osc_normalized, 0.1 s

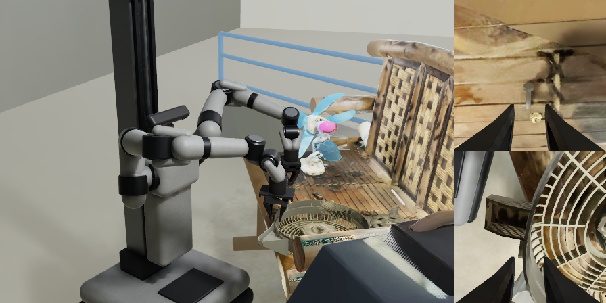R 452 33 89, -5 2 -100, 91 41 -3, 26. L 277 417 32, 0 0 -100, -62 78 0, 28. Base. Camera 1213 -1212 834, -57 75 -34, 80 61 0

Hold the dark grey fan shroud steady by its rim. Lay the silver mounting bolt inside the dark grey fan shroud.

[0.000, 0.000, 0.000, 0.000, 0.000, 0.000, 0.42, 0.021, 0.000, -0.015, 0.003, -0.007, 0.008, 0.38, 0.000, 0.000, 0.000]
